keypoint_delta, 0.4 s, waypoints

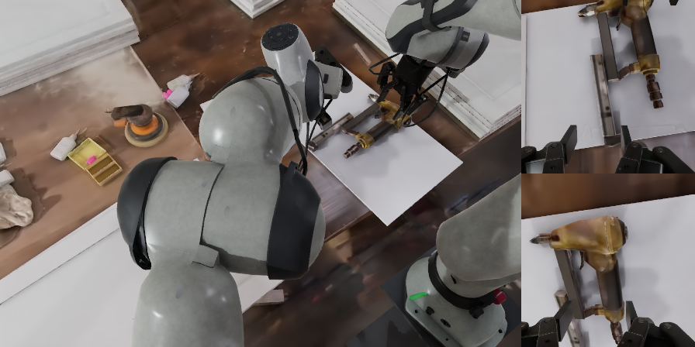R 331 844 680, -19 98 -9, 52 2 -85, 61. L 145 844 648, 32 93 18, 50 0 -87, 51. Camera 962, 0 87 50, 100 0 0

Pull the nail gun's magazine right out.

R503493494506502492502499500 L499499501498501491491503498
